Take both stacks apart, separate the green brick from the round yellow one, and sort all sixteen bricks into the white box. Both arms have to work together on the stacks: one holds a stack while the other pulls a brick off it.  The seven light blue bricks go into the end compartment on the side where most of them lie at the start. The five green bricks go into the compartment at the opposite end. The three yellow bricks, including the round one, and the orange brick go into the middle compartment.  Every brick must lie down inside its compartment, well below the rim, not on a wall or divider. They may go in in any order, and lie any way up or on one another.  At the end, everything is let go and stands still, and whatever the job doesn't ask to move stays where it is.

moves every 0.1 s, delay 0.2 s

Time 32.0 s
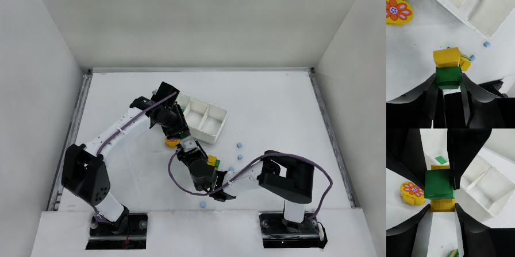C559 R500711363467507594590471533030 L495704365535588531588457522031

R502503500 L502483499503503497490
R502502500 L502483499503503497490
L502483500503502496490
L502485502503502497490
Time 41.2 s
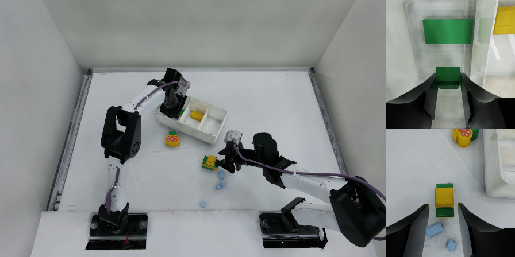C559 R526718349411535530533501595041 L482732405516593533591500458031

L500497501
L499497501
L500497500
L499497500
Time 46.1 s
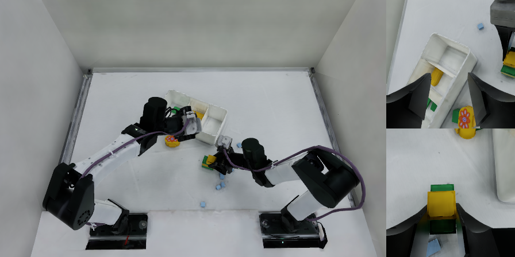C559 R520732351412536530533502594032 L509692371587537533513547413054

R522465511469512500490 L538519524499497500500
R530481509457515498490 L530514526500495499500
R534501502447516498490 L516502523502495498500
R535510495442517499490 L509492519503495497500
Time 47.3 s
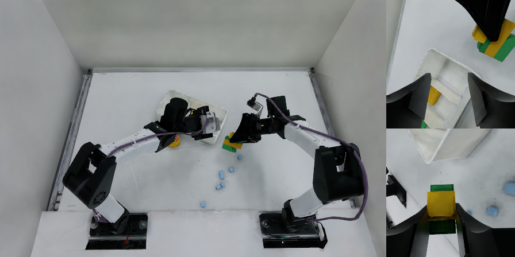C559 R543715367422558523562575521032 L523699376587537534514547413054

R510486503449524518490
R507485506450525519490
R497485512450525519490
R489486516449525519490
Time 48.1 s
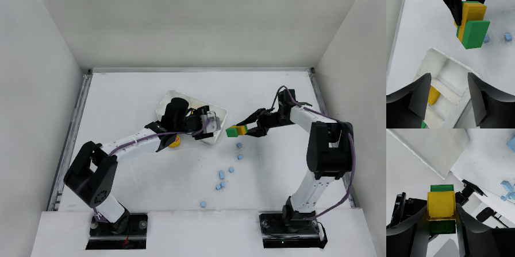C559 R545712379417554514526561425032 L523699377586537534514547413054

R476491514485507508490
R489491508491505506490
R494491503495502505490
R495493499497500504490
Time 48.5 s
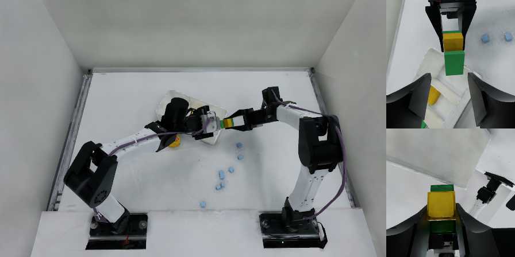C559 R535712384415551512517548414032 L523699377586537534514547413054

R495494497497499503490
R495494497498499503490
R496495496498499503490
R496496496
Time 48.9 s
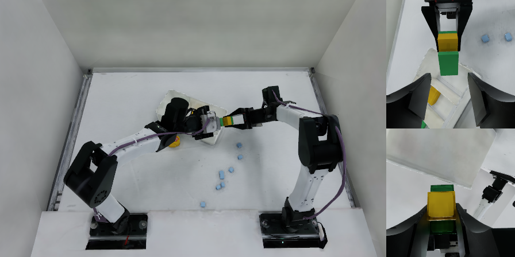C559 R535711385414550512514546412032 L523699377586537534514547413054

R498498497
R499499498
hold
hold
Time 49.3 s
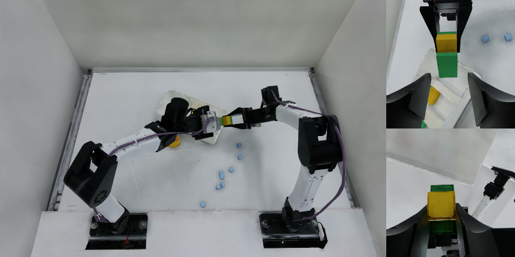C559 R534710384413548511514545412032 L523699377586537534514547413054

hold
L506503504500500498500
L512507509501500497500
L518511513
L520515515
L515509512
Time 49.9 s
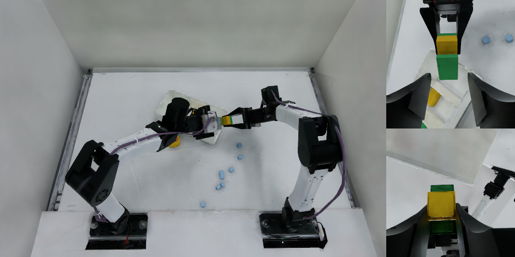C559 R534710384413548511514545412032 L525701378587537534514547413054

L508502509
L503496506501499497500
L501495505
L501497504
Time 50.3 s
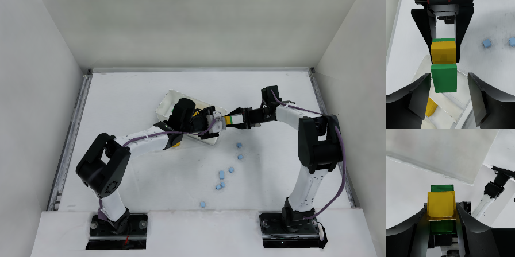C559 R534710384413548511514545412032 L529704380587536533513547413054

L500498504
L500499503
L500501503
L499502502
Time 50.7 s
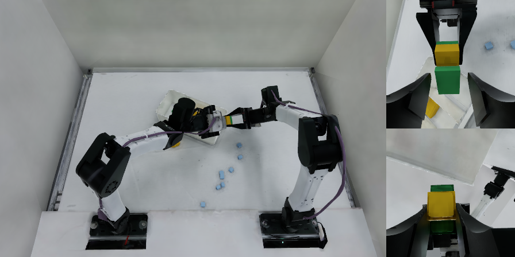C559 R534710384413548511514545412032 L529703380588535533514547413054

L499502501
hold
hold
hold
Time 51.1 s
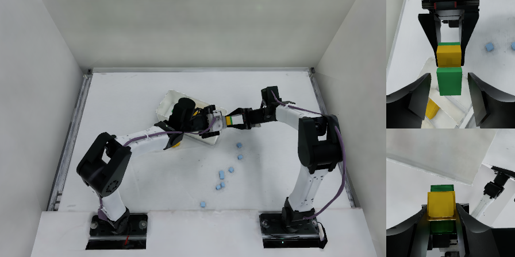C559 R534710384413548511514545412032 L529703381588534533515547413054

L498502500500500500460
L497503500500500500460
L498503500500500500460
L497503500501499500470
L497503500503497500470
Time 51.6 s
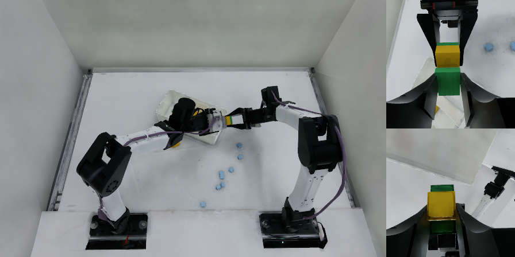C559 R534710384413548511514545412032 L529703381588534533515546413031

L496503499506494499470
L495502499509490497490
L493502499511487496490
L490498497510487497490
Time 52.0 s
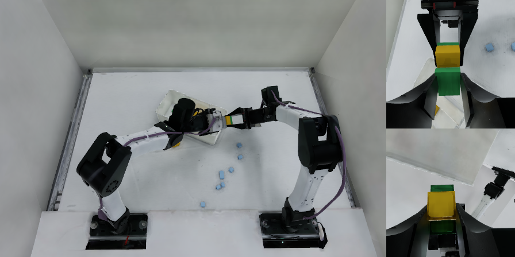C559 R534710384414549512514545412032 L529704381588532535517548414031

R499497499 L486494495509488497490
R499497499 L480490491506491498490
R500497499 L475486488504493499490
R501499501 L478488490502495500490
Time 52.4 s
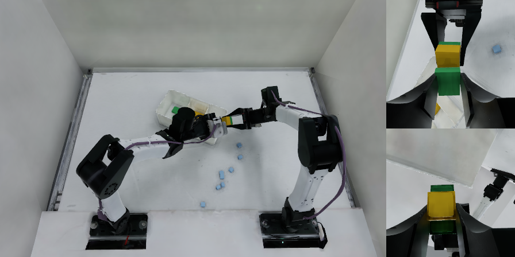C559 R534711384414549511514545412032 L529704380586527544524554419031

R502499502 L484493493501496500490
R502500502 L489505495499497502490
R502500502 L490513495498497503490
R502500502 L490514495498498503490
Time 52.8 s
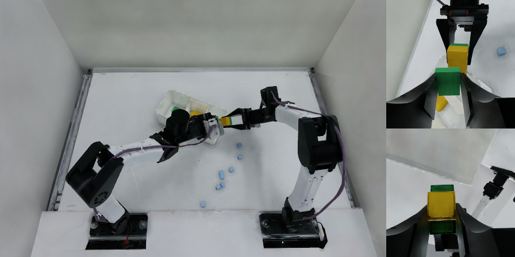C559 R533710384413548510515545412032 L526697378585522548529557423031

L490513495498498503490
L492509496498498502490
L496501498
L498496499
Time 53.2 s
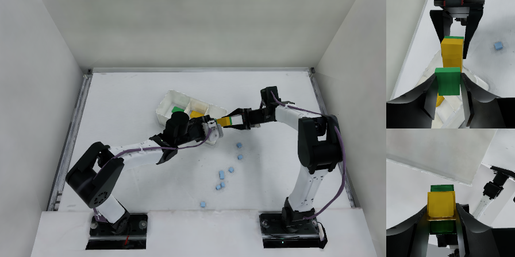C559 R533710383413548510515545412032 L524702377584526548528556422031

L499497500
hold
L500503500
L500503499
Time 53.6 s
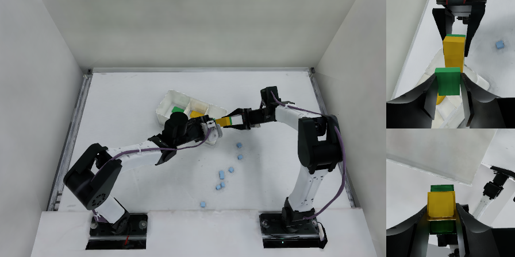C559 R533710384413548510514545412032 L523700377583524550529556423031

L500503499
L500502499
hold
hold
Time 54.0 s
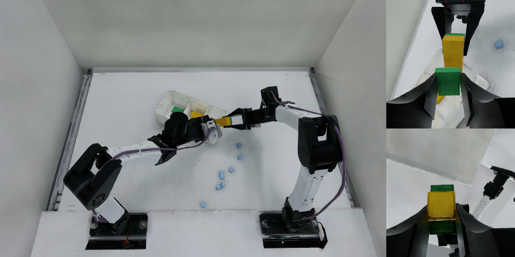C559 R533710384413548510514545412032 L523700377583525550529556423031

hold
L494496495
L487491490
L472490498499498509490
L459488510499496517490
L452499534496495529490
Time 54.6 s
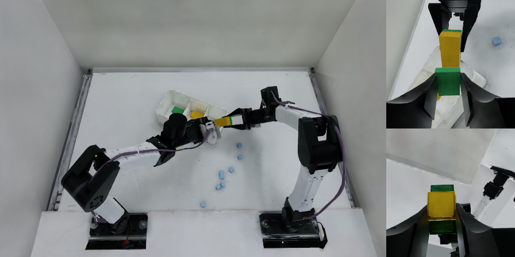C559 R533710384413548510514545412032 L520700374583527550529555422031

L452508552493496538490
L453517560488500544490
L451533560483502548490
L446544553477506549490
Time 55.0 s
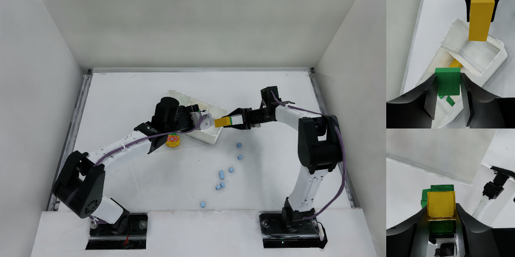C559 R533710384413548511514545412032 L508695386571544555523559423031

L444545547474509547490
L450543536475511539490
L455542525477511532490
L469544505481510522490
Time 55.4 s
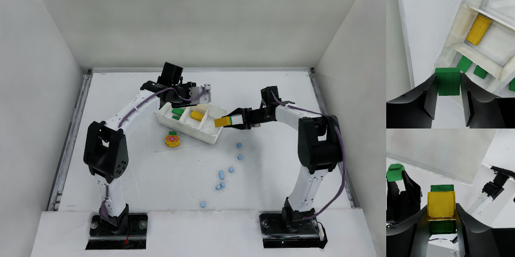C559 R533710384413548511514545412032 L494703413544579543498549413031

L481542495486508514490
L490539492491506508490
L495535498496504505490
L498541502497504503490
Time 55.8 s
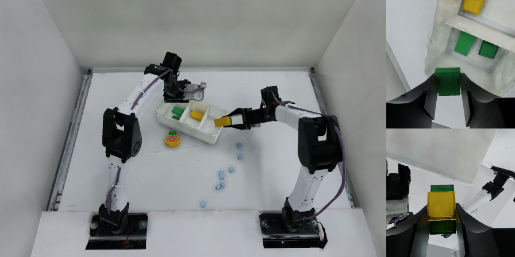C559 R533710384413548511514545412032 L486713416532590530487535407031

L499544506498503502490
L500542509499503502490
L500539510
L500528508
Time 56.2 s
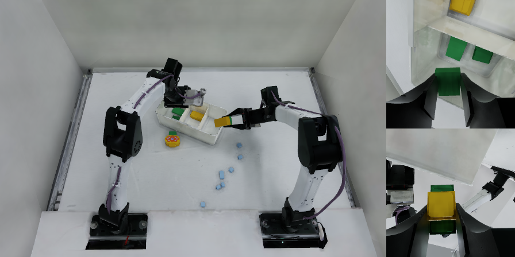C559 R533710384413548511514545412032 L486721415531591527485533407031

L499520506
L498513504
L498512502
L497512500
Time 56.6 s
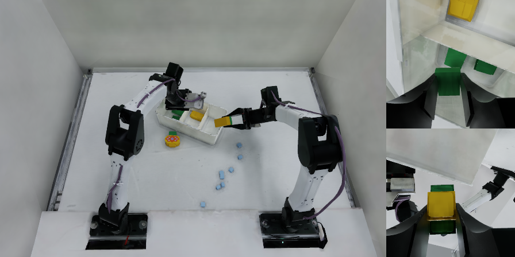C559 R533710384413548511514545412032 L486727417531591528484534407031

L497512500498502501490
L497512499498501501490
L498510499
L500506498
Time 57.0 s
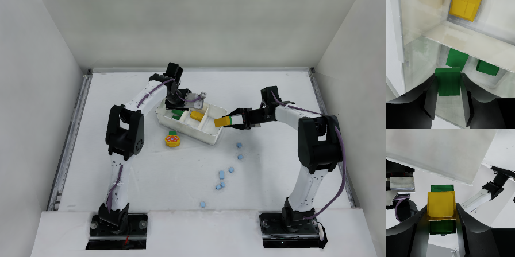C559 R533710384413548511514545412032 L486728418531591527483534407031

hold
L501498500
L501498500
L501498500
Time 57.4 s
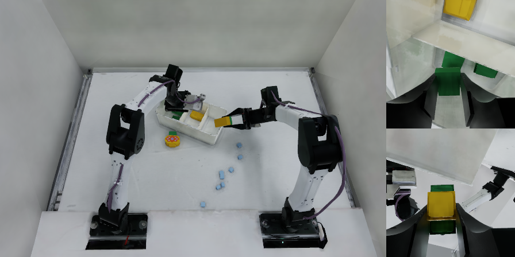C559 R533710384413548511514545412032 L485730417530592526483532407031

L501498500
L501498500
L501498500
L501498500
L501498500
L501498500
R499496490497498499490 L501498500500500500514
R498491481494497498490 L501498500500500500510
R496481458485493497490 L501488498500500500509
R494469438478490495490 L501478496
R490480439471486494490 L501454491
R486498447465483494490 L501430489
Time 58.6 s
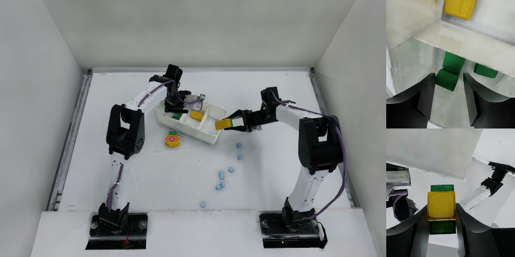C559 R534709379414551505517537408032 L485730417530592526483532407041

R488520468467485494490 L508416476502499496500
R493536482470489495490 L515412460502498493500
R497527485479493496490 L527430434500495485500
R498511487488496498490 L539450419499492478500
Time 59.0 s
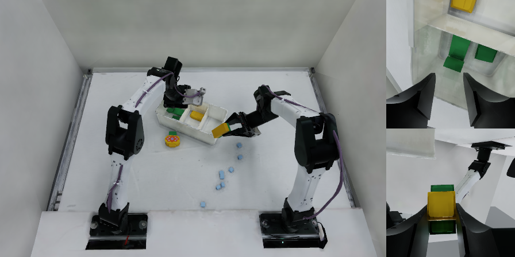C559 R530709370418553478531509405032 L486715414531591527484533407041

R498499488494497499490 L543472415497487467500
R497498490496497500490 L547478428499481458500
R497498491496498500490 L547475445500479449500
R497499492497498500490 L547469457501479444500
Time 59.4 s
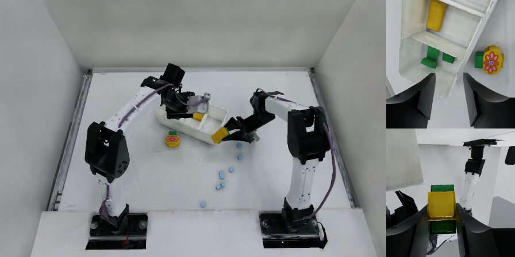C559 R530712368419552473533502406032 L493705390544586526495531405041

R497500493497498500490 L549463463499483441500
R498500495 L550460464497488439500
R499500497 L554462468495494443500
L557464472495499446500
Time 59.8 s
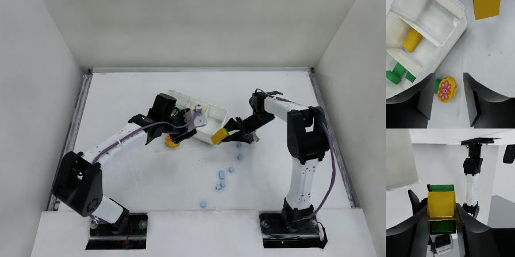C559 R530711367420552470535500406032 L502706371570562535527522406041

L554469488498501460500
L547475501501501472500
L531478509503500483500
L518481509503499489500
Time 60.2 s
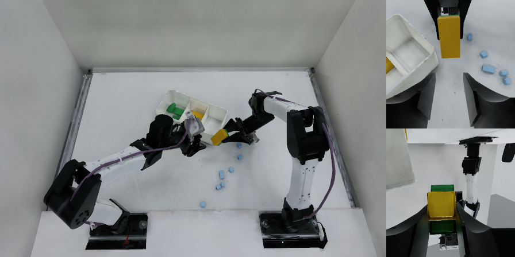C559 R530711366420551469535499407032 L515705361588532534535502406041

L510480507504499492500
L507481506504499494500
L506485504504499495500
L506486504503499496500
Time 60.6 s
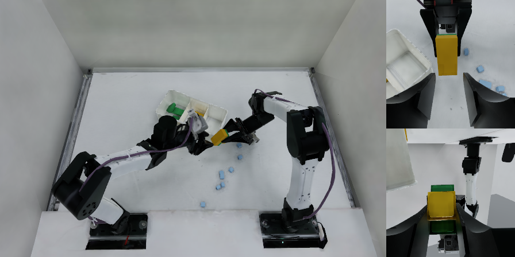C559 R530712366420551469535499407032 L520704362591525534535498406041

L505488504503499496500
L504491503502499498500
L502493504
L501496504
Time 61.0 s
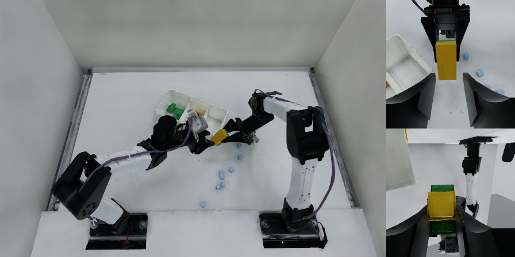C559 R530712366420551469535499406032 L521701363592522534535499406041

L501497503
L500499502
hold
hold
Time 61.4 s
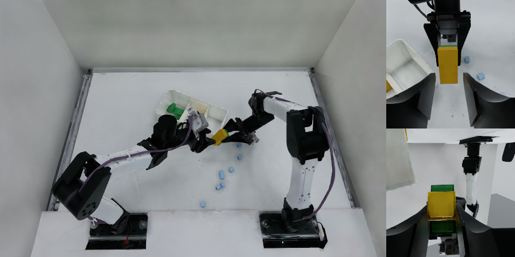C559 R530711366420551469535499406032 L521700363592520535536500407041

L500502500
L500503499
L500503499
L499503499
L499503499
L500503499
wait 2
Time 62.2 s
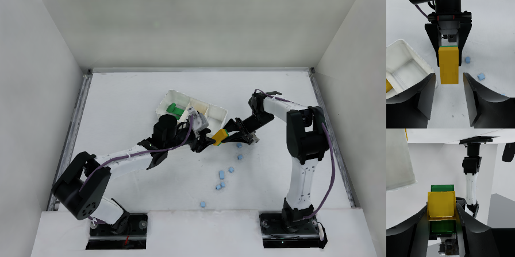C559 R530711366420551469535499406032 L521700364591521535536500407041

hold
L507503503501500499514
L514507507502499498514
L520509510502499497511
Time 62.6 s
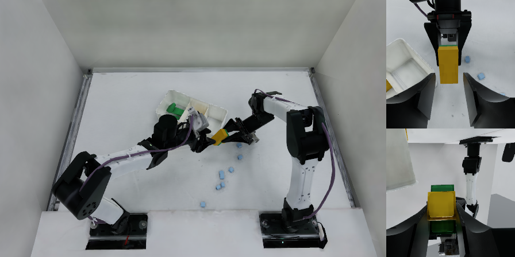C559 R530711366420551469535499406032 L522700364591521535536500407043

L523506512503499496500
L516495511504498495500
L510487509505498495500
L504484506504498495500
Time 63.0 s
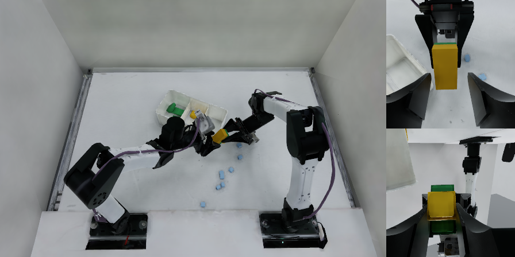C559 R530711366420551469535499406032 L527707365591524534535498406054

L502485505504499496500
L502487503503499496500
L502488503503499496500
L501489502502500497500
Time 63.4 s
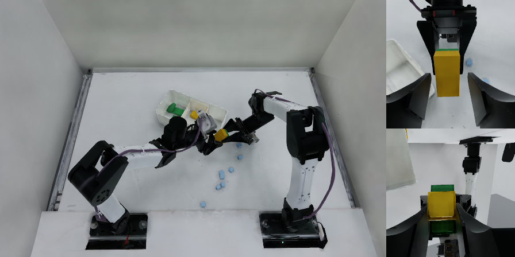C559 R530711366420551469535499406032 L528707366591522535536500407054

L501492502502500498500
L501494501
L500496500
L499498499
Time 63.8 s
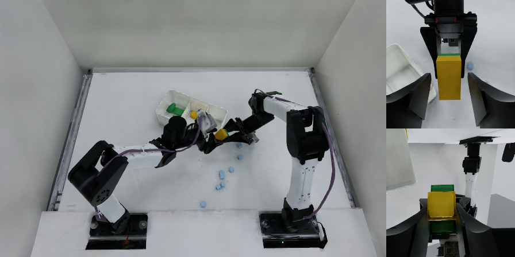C559 R530711366420551469535499406032 L528705367591519536537500407054

hold
hold
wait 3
L499501499500500500460
L499502499499500500460
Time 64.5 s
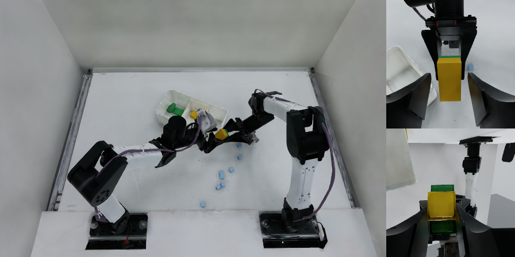C559 R530711366420551469535499406032 L528703367591518536537501407054

L499503499499500500460
L498503500500499500470
L498503500500500500470
L498503500500500500470
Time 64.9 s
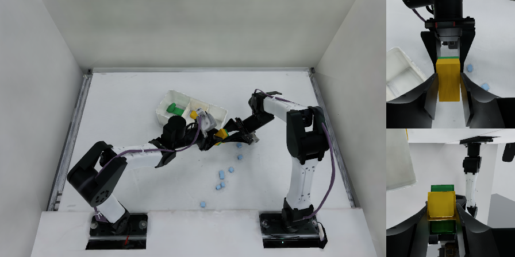C559 R530711366420551469535499406032 L529703367592518536536501407031

L498503500
L499503499
L499503499
L499503499
L499503499
L500503498
L500503498
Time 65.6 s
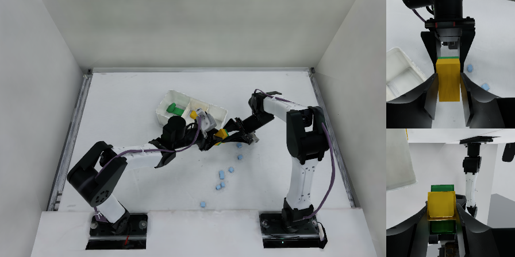C559 R529711366420551469535499406032 L528703366592517536536501407031

L500503499
L500503499
L500502499
L500503499
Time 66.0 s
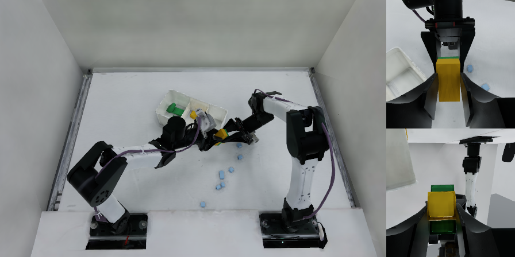C559 R529711366420551469535499407032 L528703366592517536536501407031

R501501500499500499517 L500503499
R501501500499500499517 L500502499
R500501499499500499516 L500502499
R500500499 L500502500
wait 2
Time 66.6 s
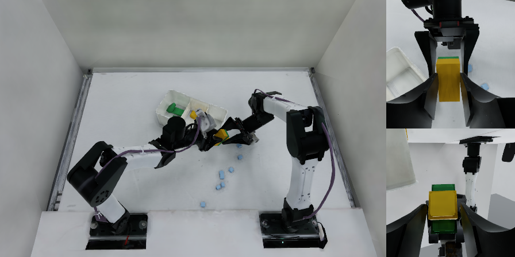C559 R529711366420551469535499407047 L528703366592517536536501407031

hold
R504504501
R508508503
R507508503
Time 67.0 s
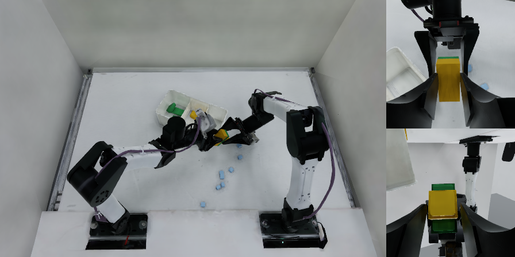C559 R529711366420551469535499407047 L528703366592517535536501407031

R506507502
R504504500
R502502499
R502502499
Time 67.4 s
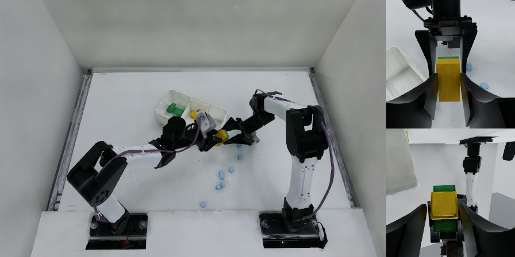C559 R531713367420551469535498406047 L528704366592518535536500407031

R502502500
R502502500
hold
hold
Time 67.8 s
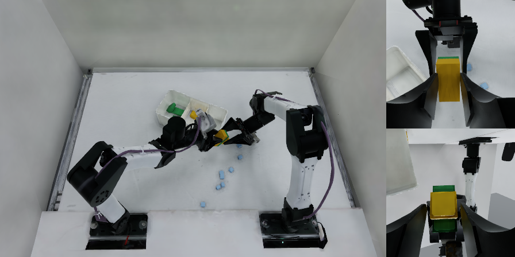C559 R531713367420551468536498407047 L528704366592518535536500407031

hold
R500501500501500500500
R501502500501501499500
R501502500
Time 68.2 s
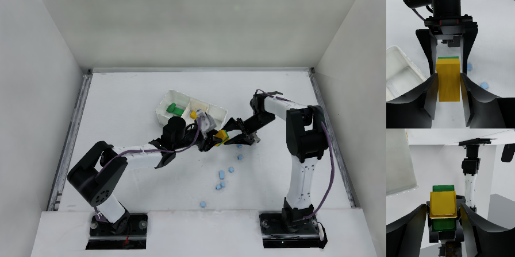C559 R531713367420552469536499407047 L528704366592518535536500407031

R500502500
hold
hold
hold
R500500498
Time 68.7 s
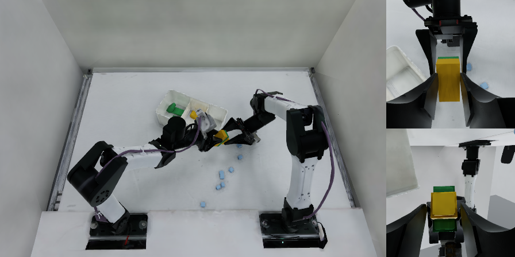C559 R531714367420552469536500407047 L528704366592518535536500407031

R500499498
R500497499
R500496499
R500496499
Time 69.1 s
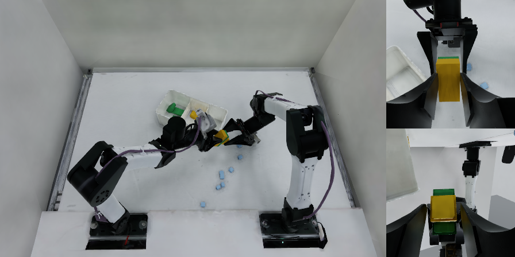C559 R531715367421552469535498406047 L528704366592518535536500407031

R500497499
hold
hold
hold
